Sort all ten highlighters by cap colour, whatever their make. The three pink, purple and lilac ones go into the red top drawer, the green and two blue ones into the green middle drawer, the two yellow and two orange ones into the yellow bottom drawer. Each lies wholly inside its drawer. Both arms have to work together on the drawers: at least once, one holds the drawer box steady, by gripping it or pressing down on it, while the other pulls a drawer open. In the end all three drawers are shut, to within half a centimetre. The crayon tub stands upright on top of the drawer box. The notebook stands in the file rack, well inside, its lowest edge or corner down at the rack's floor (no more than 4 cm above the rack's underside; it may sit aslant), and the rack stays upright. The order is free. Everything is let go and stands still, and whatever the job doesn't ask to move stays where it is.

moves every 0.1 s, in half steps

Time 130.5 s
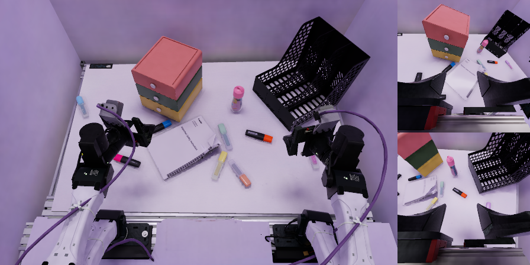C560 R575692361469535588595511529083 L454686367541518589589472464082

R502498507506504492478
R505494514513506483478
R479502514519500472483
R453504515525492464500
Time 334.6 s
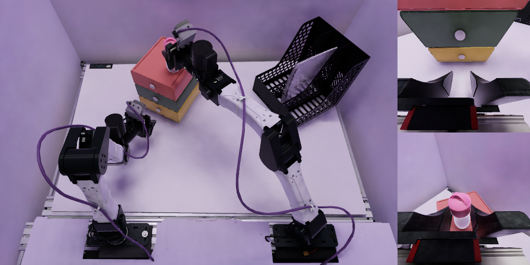C560 R471664429435496576576500565043 L449730401546523586588500453045

R495500486
R495500486
R496500489
R496500489
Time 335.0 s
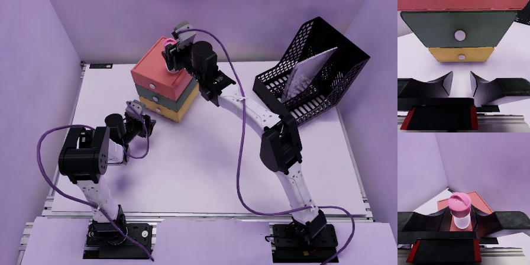C560 R471664428435495576576500565043 L449730401546523586588500453045

R498500493
hold
hold
hold
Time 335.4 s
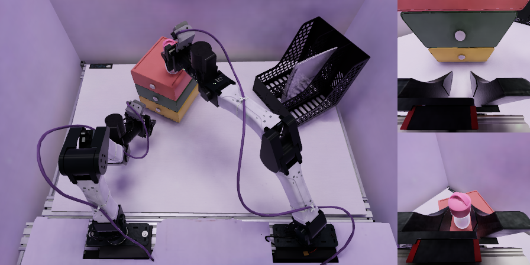C560 R471665427435496576576500566043 L449730401546523586588500453045

hold
hold
R503498502
R503498502
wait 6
R502500501500500500537
R502498501500500500537
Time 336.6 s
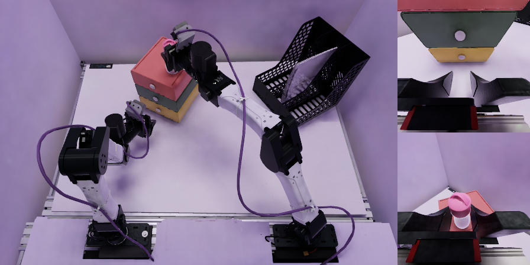C560 R471665427435498576576500566059 L449730401546522586588500453045

R502500501500500500535
R500490503
R500482503505500504500
R500482503506500505500
R500482503506500505500
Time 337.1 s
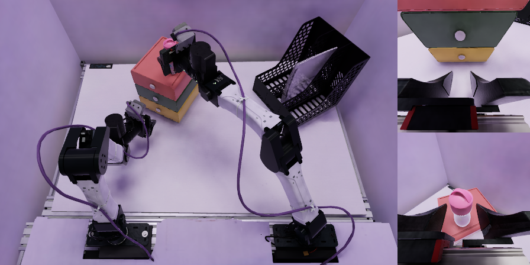C560 R471667427434500576576500566078 L449730401546523586588500453045

R500482503506500505500
R500484503505500504500
R500488503
R499492502
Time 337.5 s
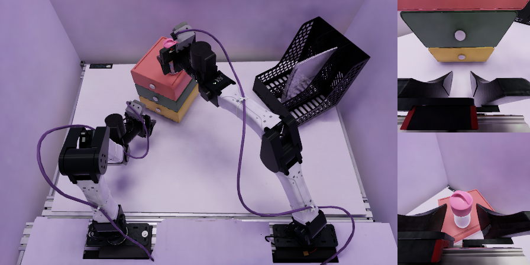C560 R471665427434498575575500566078 L449730401546523586588500453045

R504484495505500504500
R506474489508500506500
R523472470508500506500
R541476451505500504500
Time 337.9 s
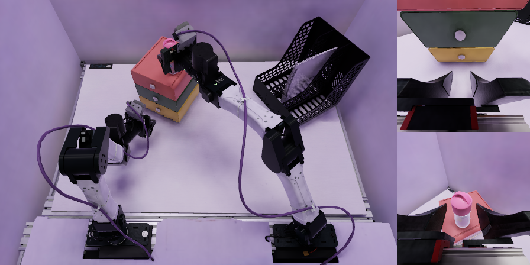C560 R472664425434495575575500566078 L449730401546523586588500453045

R557478436
R562470429
R556474434
R547486443502500501500
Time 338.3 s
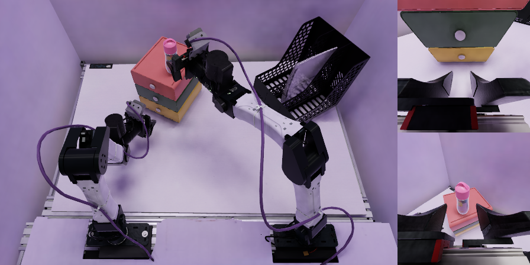C560 R481658414434493575575500566078 L449730401546523586588500453045

R532510462495500496500
R521534476491500493500
R511542489489500491500
R506548495489500491500
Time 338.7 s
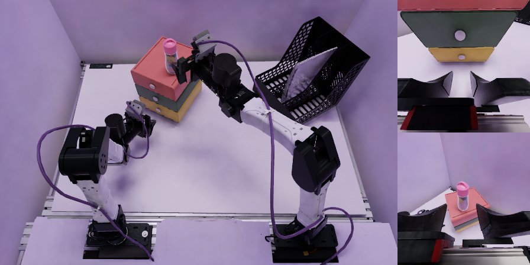C560 R484656410434492575575500566078 L449730401546523586588500453045

R502542497491500493500
R502538497491500493500
R502536497491500493500
R503536500491500493500
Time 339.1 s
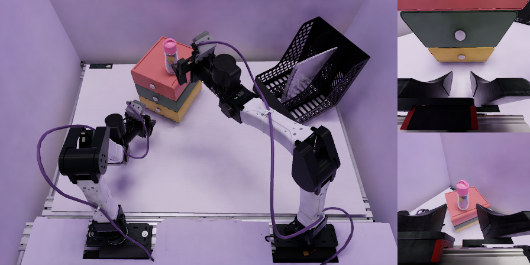C560 R484658410434493575575500566078 L449730401546523586588500453045

R501534498492500494500
R501526498494500495500
R500516497
R500506500
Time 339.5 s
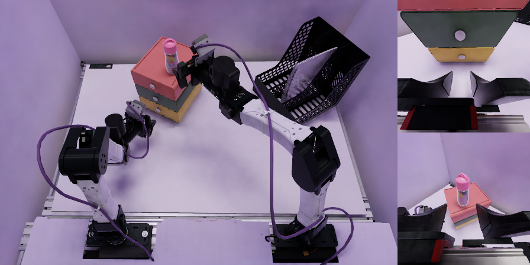C560 R485662410434497575575500566078 L449730401546523586588500453045

hold
R502496501
R502496501
R500496500
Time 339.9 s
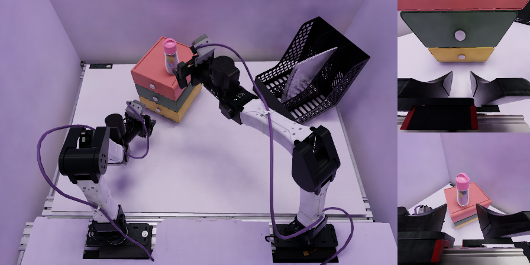C560 R485662410434497575575500566078 L449730401546523586588500453045

R500496500
R500496500
R502496501
R500496500
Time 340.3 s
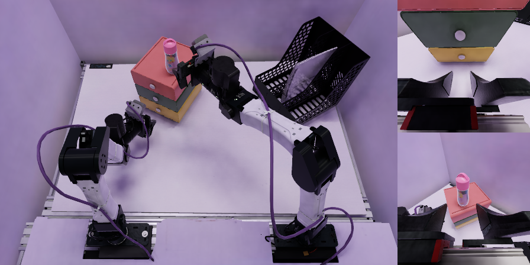C560 R485662410434497575575500566078 L449730401546523586588500453045

hold
hold
R502496501
R500496500
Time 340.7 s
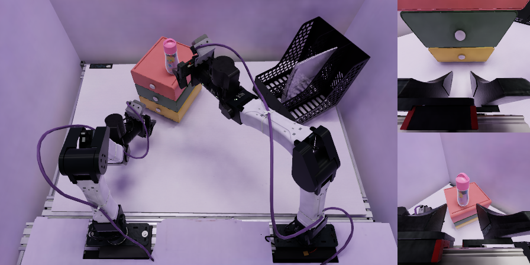C560 R485662410434497575575500566078 L449730401546523586588500453045

hold
hold
R502496501
done
